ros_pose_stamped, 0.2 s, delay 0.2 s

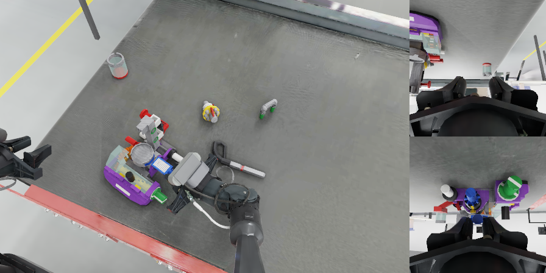R 365 -28 86, 25 84 -49, -96 28 -1, 13. L 285 273 173, 81 -4 -58, 4 100 -1, 35. Camera 131 -195 760, 46 17 -87, 35 -94 0
right_pose: {position: {x: 0.3649, y: -0.0280, z: 0.0864}, orientation: {x: -0.520, y: 0.688, z: 0.301, w: 0.408}}
right_gripper: {position: 0.0132}
left_pose: {position: {x: 0.2848, y: 0.2730, z: 0.1730}, orientation: {x: 0.016, y: 0.888, z: -0.012, w: 0.459}}
left_gripper: {position: 0.0350}

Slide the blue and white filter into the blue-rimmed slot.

right_pose: {position: {x: 0.3631, y: -0.0280, z: 0.0796}, orientation: {x: -0.521, y: 0.690, z: 0.304, w: 0.400}}
right_gripper: {position: 0.0000}
left_pose: {position: {x: 0.2847, y: 0.2730, z: 0.1729}, orientation: {x: 0.016, y: 0.888, z: -0.012, w: 0.459}}
left_gripper: {position: 0.0360}
